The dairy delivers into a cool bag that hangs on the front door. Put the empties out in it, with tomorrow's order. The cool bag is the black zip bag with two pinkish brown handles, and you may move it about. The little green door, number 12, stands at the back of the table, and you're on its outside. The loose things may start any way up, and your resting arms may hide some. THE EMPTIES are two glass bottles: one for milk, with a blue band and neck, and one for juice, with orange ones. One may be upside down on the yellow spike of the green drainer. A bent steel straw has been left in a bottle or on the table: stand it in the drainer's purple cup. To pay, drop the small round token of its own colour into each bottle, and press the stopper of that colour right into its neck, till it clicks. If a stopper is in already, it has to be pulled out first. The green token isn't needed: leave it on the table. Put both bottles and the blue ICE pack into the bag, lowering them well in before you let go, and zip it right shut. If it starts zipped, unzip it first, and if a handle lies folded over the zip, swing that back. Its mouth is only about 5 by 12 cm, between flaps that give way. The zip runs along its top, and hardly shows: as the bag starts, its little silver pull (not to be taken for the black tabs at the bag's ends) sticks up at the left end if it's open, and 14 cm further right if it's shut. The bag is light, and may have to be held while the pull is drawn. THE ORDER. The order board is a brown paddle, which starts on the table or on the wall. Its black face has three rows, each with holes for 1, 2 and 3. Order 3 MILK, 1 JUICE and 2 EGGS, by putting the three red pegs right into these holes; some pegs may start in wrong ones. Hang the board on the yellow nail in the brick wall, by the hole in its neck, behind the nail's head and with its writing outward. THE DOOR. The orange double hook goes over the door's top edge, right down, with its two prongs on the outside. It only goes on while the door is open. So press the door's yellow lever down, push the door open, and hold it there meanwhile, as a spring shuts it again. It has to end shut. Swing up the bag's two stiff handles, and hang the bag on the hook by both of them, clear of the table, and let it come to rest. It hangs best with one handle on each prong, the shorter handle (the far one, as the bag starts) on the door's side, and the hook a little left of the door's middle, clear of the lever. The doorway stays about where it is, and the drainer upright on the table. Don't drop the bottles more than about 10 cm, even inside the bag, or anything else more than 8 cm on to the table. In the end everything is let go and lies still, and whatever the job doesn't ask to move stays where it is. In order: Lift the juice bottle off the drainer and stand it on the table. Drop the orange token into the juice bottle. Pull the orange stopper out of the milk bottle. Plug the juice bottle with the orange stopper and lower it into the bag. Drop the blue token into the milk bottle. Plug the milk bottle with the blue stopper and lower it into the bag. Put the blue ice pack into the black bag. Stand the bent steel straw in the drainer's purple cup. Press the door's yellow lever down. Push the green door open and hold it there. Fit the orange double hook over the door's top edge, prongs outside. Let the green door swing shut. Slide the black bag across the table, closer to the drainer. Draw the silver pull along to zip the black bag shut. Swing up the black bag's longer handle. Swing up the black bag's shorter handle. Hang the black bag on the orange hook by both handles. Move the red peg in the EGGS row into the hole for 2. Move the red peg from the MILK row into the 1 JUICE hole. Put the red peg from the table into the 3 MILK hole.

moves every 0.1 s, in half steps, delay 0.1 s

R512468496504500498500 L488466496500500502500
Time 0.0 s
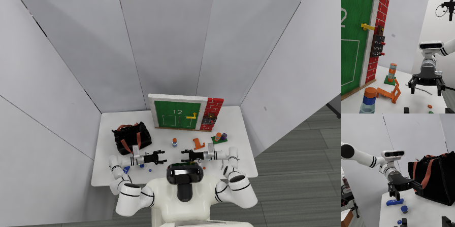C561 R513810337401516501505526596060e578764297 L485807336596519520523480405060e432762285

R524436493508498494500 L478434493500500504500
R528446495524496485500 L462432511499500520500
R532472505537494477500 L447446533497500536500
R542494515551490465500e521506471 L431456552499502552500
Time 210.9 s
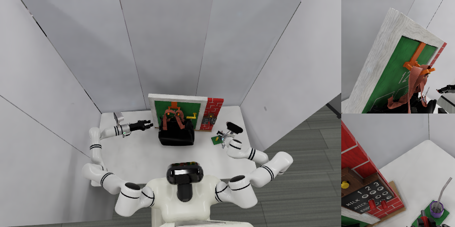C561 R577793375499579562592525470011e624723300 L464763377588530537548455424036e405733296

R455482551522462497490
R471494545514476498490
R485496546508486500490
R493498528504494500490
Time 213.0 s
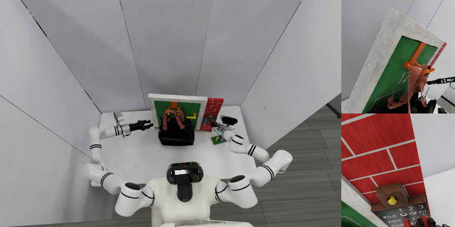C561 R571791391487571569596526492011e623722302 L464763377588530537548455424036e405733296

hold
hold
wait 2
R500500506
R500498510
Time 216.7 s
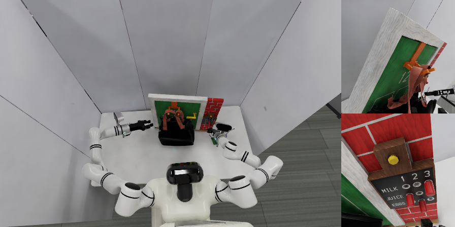C561 R565806386487571569596526492000e618736298 L464763377588530537548455424036e405733296

R498510498
R500506498
R502504498
hold
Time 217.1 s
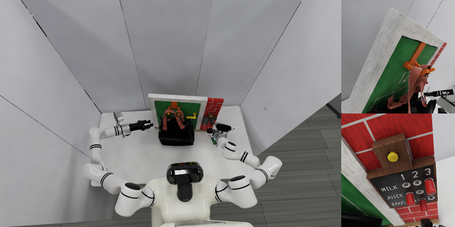C561 R565806386487571569596526492000e618737298 L464763377588530537548455424036e405733296

hold
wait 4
R502502506
R502502512
R500500514
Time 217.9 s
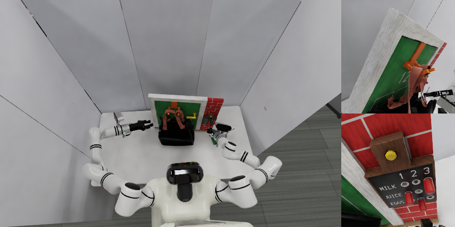C561 R566807387487571569596525491000e618737299 L464763377588530537548455424036e405733296

R498498514
R498498514
R498496512e496506500
R498494512e496508498
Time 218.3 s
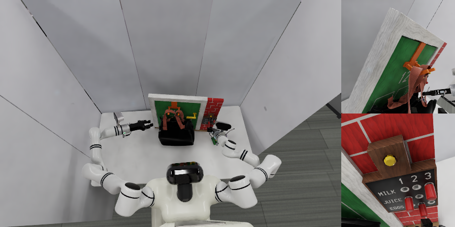C561 R566807389487571569597525492000e617737300 L464763377588530537548455424036e405733296

R498498506
hold
hold
hold
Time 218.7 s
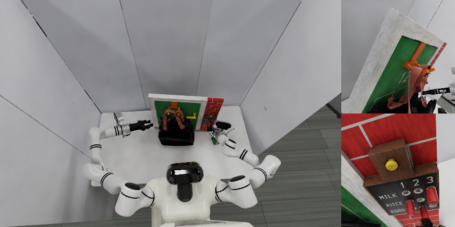C561 R566807390487571569596526492000e617738299 L464763377588530537548455424036e405733296

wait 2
R499498480
R497498458
R501488450500500500540
R505478452500500500540
R515458456500500500540
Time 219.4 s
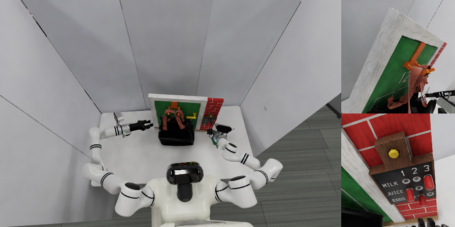C561 R565804381486571569596526492028e619737294 L464763377588530537548455424036e405733296

R521444459500500500531
R521450469500500498518e523472477
R519462474500502498508e517482480
R510482484
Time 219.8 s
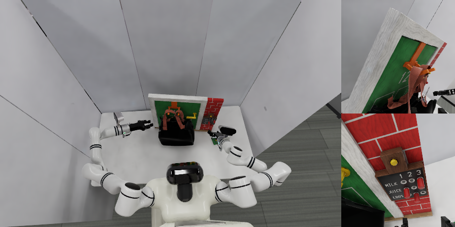C561 R568794375487571569596526492058e623733290 L464763377588530537548455424036e405733296

R504494494
hold
hold
hold
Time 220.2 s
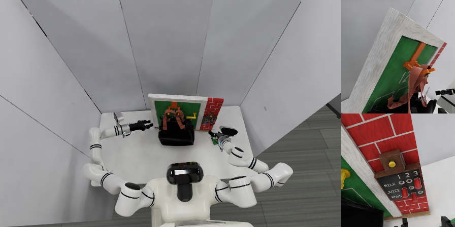C561 R569794374487571569596526492058e624732289 L464763377588530537548455424036e405733296

hold
hold
hold
hold
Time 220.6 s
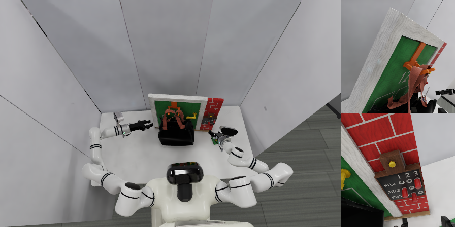C561 R569794374487571569596526491058e624732289 L464763377588530537548455424036e405733296

hold
hold
hold
hold
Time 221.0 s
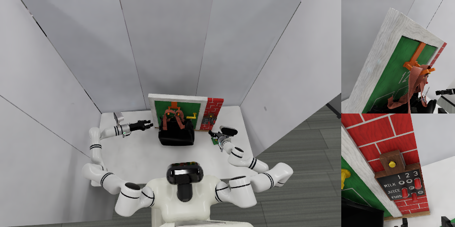C561 R569793374487571569596526491058e624732289 L464763377588530537548455424036e405733296

hold
hold
hold
hold
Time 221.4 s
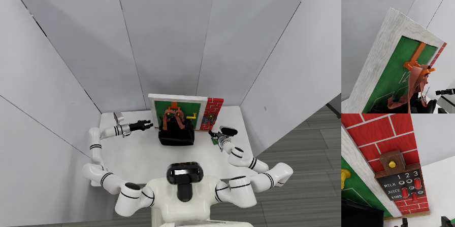C561 R569793374487571569596526492058e624732289 L464763377588530537548455424036e405733296

done
